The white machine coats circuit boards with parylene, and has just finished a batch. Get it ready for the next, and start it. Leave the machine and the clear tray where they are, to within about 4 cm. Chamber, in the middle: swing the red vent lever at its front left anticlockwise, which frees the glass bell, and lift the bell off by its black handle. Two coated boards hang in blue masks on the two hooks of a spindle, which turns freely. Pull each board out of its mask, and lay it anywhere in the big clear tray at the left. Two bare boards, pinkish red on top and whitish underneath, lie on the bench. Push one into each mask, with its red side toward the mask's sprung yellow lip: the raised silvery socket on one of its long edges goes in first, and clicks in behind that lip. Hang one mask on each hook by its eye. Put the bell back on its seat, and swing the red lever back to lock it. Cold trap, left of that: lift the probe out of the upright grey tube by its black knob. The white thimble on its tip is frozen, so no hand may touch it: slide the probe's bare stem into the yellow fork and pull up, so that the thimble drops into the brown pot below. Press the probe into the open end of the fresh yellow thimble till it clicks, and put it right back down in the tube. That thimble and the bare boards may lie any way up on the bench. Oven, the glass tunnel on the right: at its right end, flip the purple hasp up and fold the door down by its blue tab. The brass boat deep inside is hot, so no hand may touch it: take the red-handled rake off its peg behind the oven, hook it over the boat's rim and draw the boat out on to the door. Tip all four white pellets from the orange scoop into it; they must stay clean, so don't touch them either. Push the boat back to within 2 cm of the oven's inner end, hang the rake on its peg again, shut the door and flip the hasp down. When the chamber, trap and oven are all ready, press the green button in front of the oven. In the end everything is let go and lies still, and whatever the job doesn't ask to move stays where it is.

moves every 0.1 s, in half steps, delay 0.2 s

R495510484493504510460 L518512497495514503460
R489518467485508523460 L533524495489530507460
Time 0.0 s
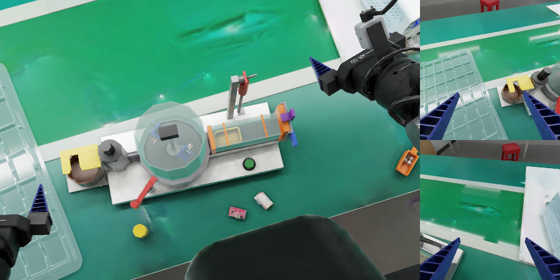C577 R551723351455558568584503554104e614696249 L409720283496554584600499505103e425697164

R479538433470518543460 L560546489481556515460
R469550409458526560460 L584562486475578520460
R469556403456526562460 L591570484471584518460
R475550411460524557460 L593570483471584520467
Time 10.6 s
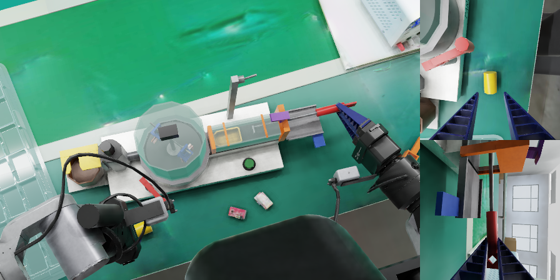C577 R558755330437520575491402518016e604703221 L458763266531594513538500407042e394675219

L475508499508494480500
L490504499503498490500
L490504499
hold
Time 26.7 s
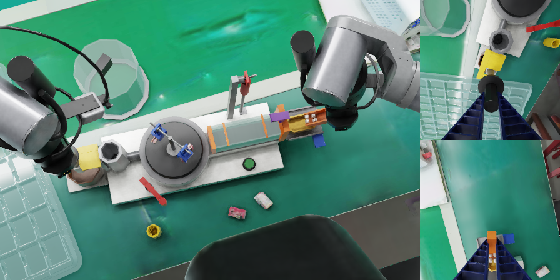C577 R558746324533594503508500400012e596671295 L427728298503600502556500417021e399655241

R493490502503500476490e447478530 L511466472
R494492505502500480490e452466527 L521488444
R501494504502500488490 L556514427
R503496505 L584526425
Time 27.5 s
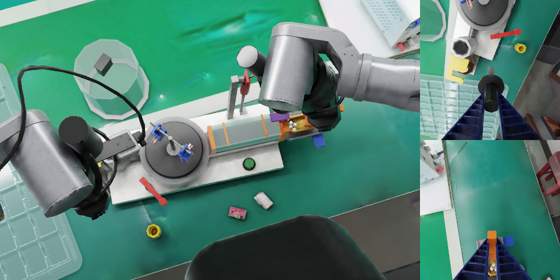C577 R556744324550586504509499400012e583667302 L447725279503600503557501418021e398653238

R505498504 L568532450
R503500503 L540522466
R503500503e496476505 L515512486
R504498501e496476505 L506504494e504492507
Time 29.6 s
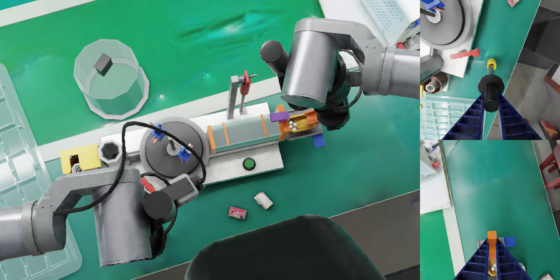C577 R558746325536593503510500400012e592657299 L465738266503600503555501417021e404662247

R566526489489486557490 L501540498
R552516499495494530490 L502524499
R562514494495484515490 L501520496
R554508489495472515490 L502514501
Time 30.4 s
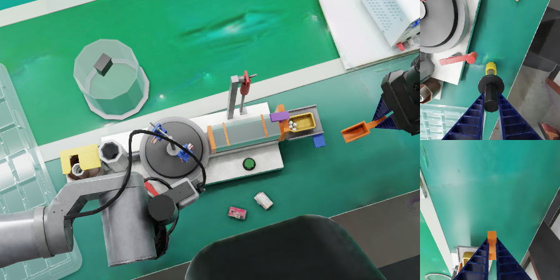C577 R581753320481598489540498408012e618650279 L466748266503600503556501417021e405668246

R574526485495468511490 L501516498
R554518489495470511490 L502510501
R562548490497468503490 L501506498
R569576488499446502490 L501506498
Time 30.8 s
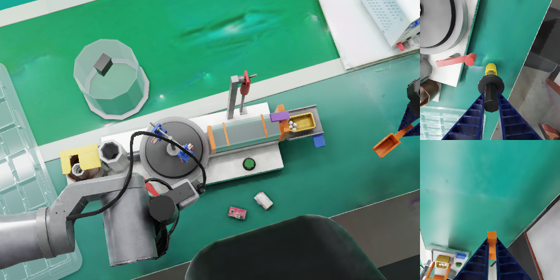C577 R595758317476595480563499422012e617657280 L466751266503600503556501417021e405669246

R554570489498462499490 L501486498
R532548497500482500490 L501466498
R516536501501492498490 L487434515
R504530499 L475416528
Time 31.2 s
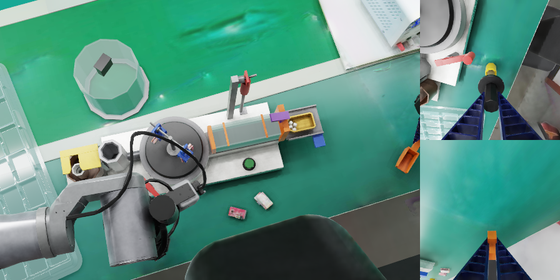C577 R606771314481594473583500444012e610669284 L466749265503600502555500417021e405668246

R499516502500500500528 L449410549
R502504501500500500528 L433412561
R502478501500500500520 L423410568
R500458500 L425410567
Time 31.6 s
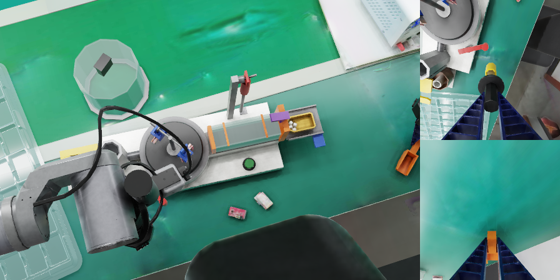C577 R608776314482594472584499445026e607673286 L458732271503600501555499416021e401657244

R483452493502498501500 L442428574
R460456486504496499500 L461446578
R421472470511490499513 L490472587
R437490474508490500513 L503490557
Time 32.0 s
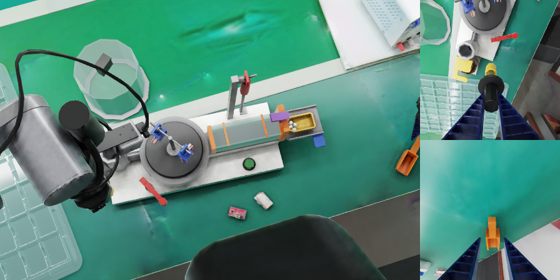C577 R606768314484595473583499445038e612666283 L444716285503600502555500417021e399648241

R418496460508488500506 L507498559
R398496458516490495500e519470479 L505500558e534488540
R366492440517482499500e510484486 L506500548e528482532
R365492444518484497500 L500500521
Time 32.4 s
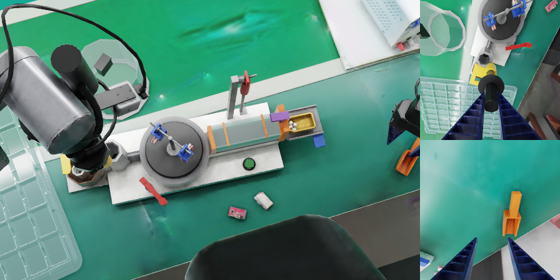C577 R591765309488598482586501449050e618657279 L445714299503600502555500417021e404648248

R366494446518484497500 L503500505
R361498447516482496500
R366500444516484495500
R365504448516484495500 Le504484501
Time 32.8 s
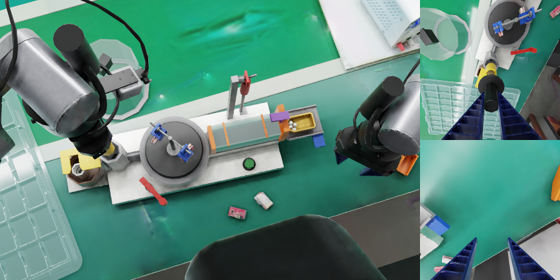C577 R564765299494600495590503458050e616659280 L445713303503600503556501417021e407645251

R368506447514484494500 Le504480501
R369506449516484495500e386614530 L493500502
R372504448517484493500e364606519
R382504447513488491500
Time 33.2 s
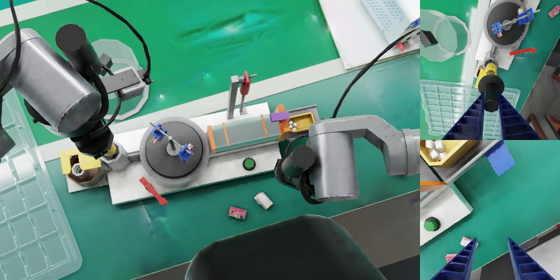C577 R537766289500600507594503467050e600677289 L446714303503600502555500417021e408643251

R393504454513488491500
R428504469510492495500
R456502480507494496500
R483502495e465488512 Le502488501
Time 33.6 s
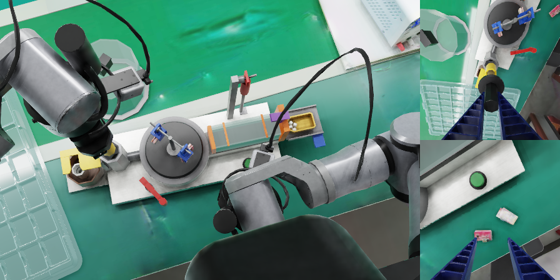C577 R513767278504598517597501476050e573693291 L445714303503600502555500416021e408643251

R494502498e487482515 Le504488501
R502500507
hold
hold
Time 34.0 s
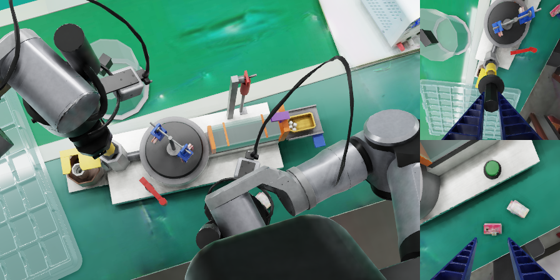C577 R509767276505598520597500477050e565693292 L445714303503600503555500416021e408642251

hold
R502524501 L502514501
R502546501 L502528501
R506550495 L501542498
R504544495e499502498 L501548498
R501526496498498499460e496494505 L501568496
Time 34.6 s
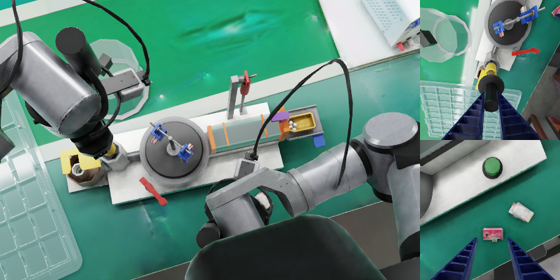C577 R510773277505598520597500477050e565694291 L445717304503600503555501416021e407643251

R500506500500498500460 L501586498
R498480501500500500465 L503584497
R500462500500500500467 L501574496
R490460499501478502467 L501554498
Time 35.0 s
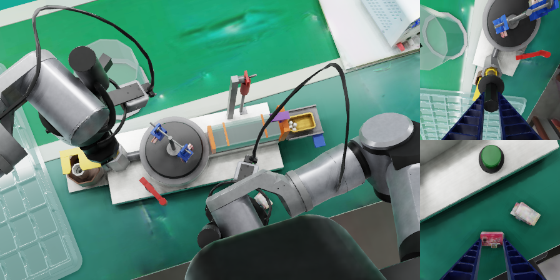C577 R510776276505598520597499477035e565694292 L445732304503600503554501416021e408650252

R487470496499456502467e489462528 L501536498e506532502
R484478491500430500490e486456531 L502516499500498500522e504522501
R480480492502408501490 L502506499498498499522
R477486487500404500490 L503476503500498500517
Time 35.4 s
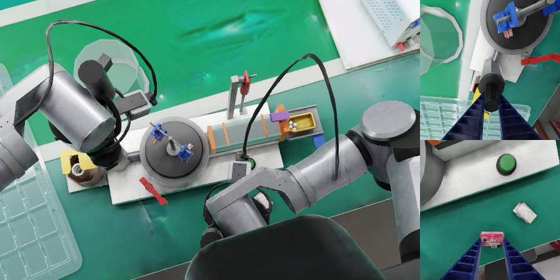C577 R508770276500598520600500501035e563688295 L445741303503600502554500416023e408655252

R478488489500404500490 L504452501
R481492488500404500490e498470514 L499438496504496495500
R480496490500404500490e498474512 L494436486505494489500
R479502487500406500490 L472466449516484467511
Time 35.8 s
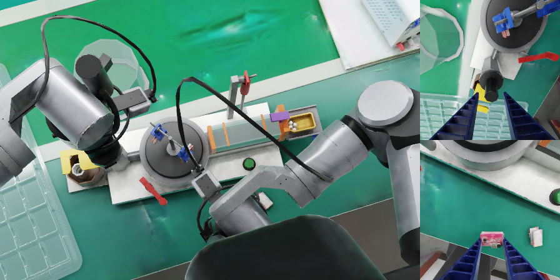C577 R503767274487598515573500568035e560679301 L445736303504600502555500416042e406654249

R477506493502408501490 L456496418527476446511
R480514492500406500490 L440516389525474439506
R480518492500406500490 L454514398524478442500e468458312
R488510498502450501490e492500500 L461514436514482469500
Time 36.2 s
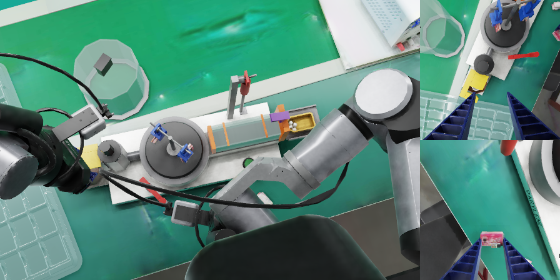C577 R498768270480598501508500600035e558673303 L438729291532593519564494423052e392648225

R490510499502458501490e495510496 L474512461506486481500
R485516489498434499490 L483504468509492478500
R487522496500452500490 L482506478504494489500
R493526504502480501490 L492506493
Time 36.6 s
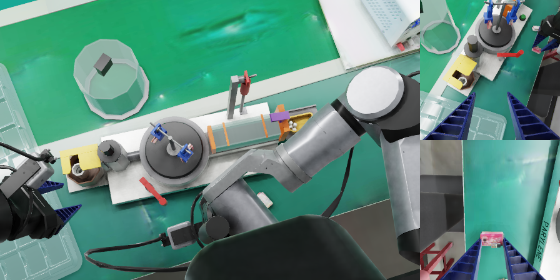C577 R495770269481598491459500591035e555671303 L432731279552578534569485429052e389641202

R500528500500492500490e505532489
R501528498e512540487
R499516496498502499517
R497504497500500500517
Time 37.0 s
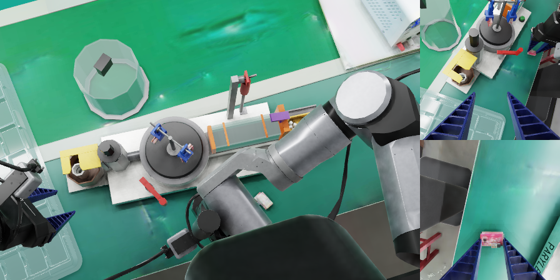C577 R494776269483598489445500583035e553673302 L430732277553577535570484430052e390640199

R497500497500500500513
hold
hold
hold
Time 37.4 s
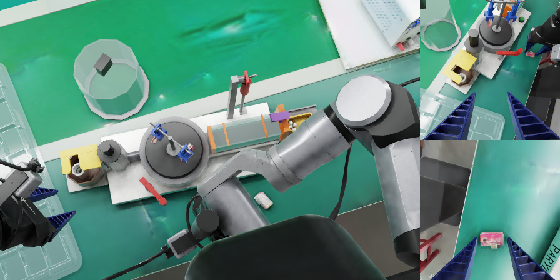C577 R494777269483598489445500584050e553675302 L430732277554577535570483430052e390640199

hold
R498480499
R498460499
R514450510502496501500
R532450518505494497500
R570464538509490492500
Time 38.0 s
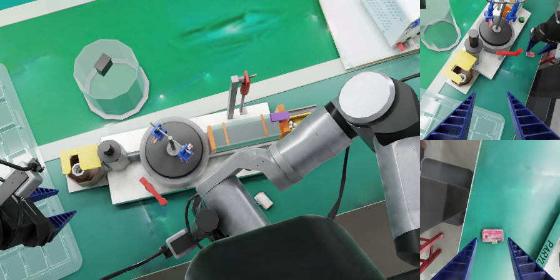C577 R495772269484598489445500584050e555672303 L430732277554577535570483430052e390640199

R599476553510486488500e579468510 Le499510491
R611496555509488486500e583482502 Le499512489
R595506544505490489500
R568510531505492491500
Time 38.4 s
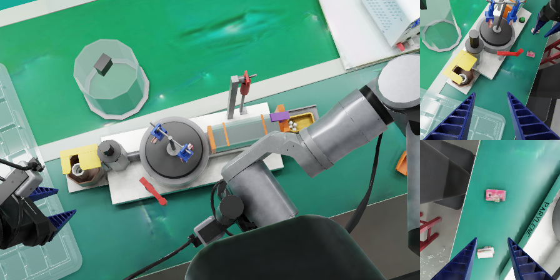C577 R510766278491599494439499579050e565665305 L430732277553577535570484430052e389641199

R543508517504496495500
R521504506e523510494
R509502499e514512494
hold
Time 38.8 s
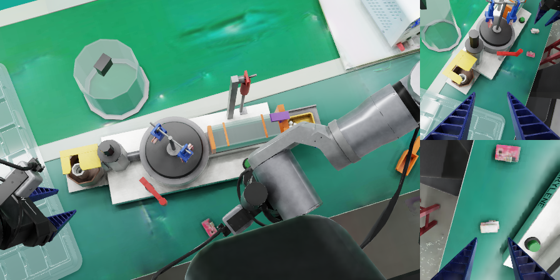C577 R523767284496600497436500576050e574662305 L430732277554577535570483430052e389642198

hold
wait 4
R499512498500496500500
R497526495500492500500
R500538494500494500500
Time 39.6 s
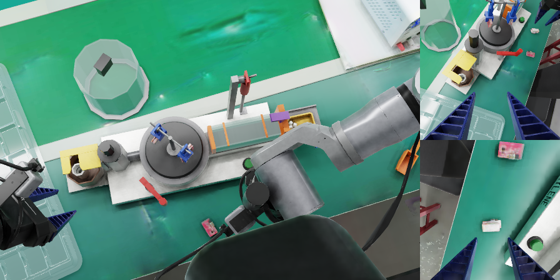C577 R523768284496600497435500576050e576664304 L430732277554577535570483430052e389642198

R503540497501496498500
R505534497e505538489
R502528501e510536486
R500516500498502499460
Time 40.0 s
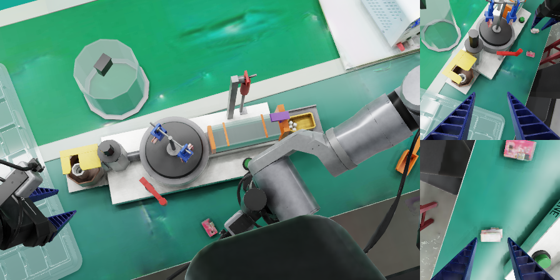C577 R522774283496600498432499573050e574669303 L430732277554577535570483430052e389642198

R499506502500500500460
R498500501499500502465
R500500500500500500466
R500502500500500500466
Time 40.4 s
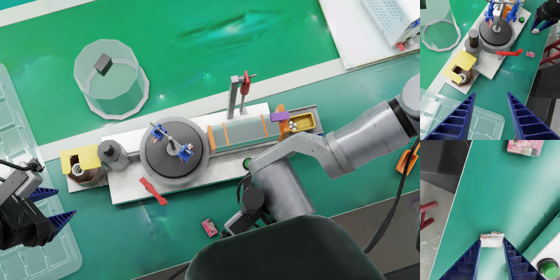C577 R523777283497600497432500573036e575673302 L430732277554577535570483430052e389642198

R500480500
R500460500
R495462496500526500490
R491474487500552500490
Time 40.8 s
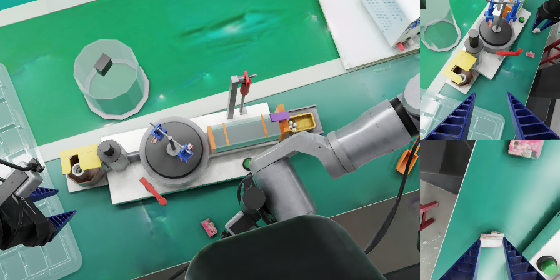C577 R523774283497600497432500573036e576672302 L430732277554577535570483430052e389642198

R489482476500576500490
R485486468499594502490
R482488469499598502490e508556475
R484488472499598502490e507560471
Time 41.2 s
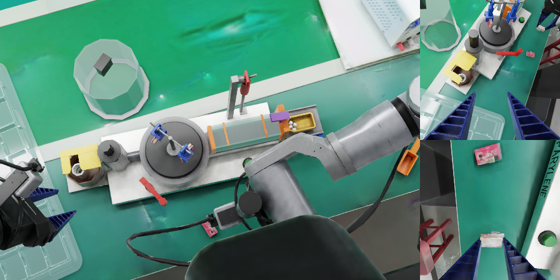C577 R521769280496600499473500596036e576674301 L430732277554577535570483430052e389642198

R483492474499600502490
R483494480498600501490
R481496486498600501490
R481500492500600500490
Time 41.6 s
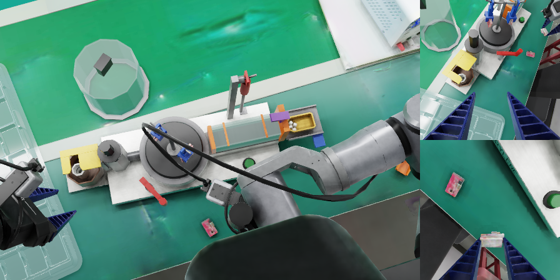C577 R519767275496600503548499588036e577684296 L430732277554577535570483430052e389642198

R479502494500600500490
R480504496500600500490
R480508496500600500490
R481512494498600499490
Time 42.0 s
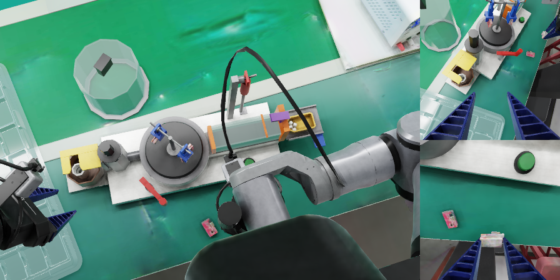C577 R515767273499600505596500529036e575693290 L430732277554577535570483430052e389642198

R482514497498602501490e491528474
R482516499500602500490e492524477
R482516499500592500490
R485516495498584499490
